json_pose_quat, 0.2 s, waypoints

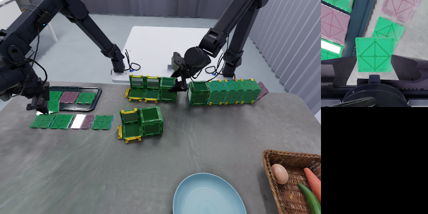R 355 -498 72, 1 -2 -100, 92 40 0, 70. L 185 -11 76, -2 -67 -74, 100 -3 -1, 81. Camera 787 -32 560, -69 -3 -73, -5 100 1
{"right": {"position": [0.355, -0.498, 0.072], "rotation": [0.012, 0.550, 0.835, -0.007], "gripper": 0.070}, "left": {"position": [0.185, -0.011, 0.076], "rotation": [0.249, 0.667, 0.652, -0.261], "gripper": 0.081}}

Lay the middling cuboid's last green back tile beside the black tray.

{"right": {"position": [0.360, -0.518, 0.067], "rotation": [0.005, 0.577, 0.817, -0.006], "gripper": 0.050}, "left": {"gripper": 0.050}}
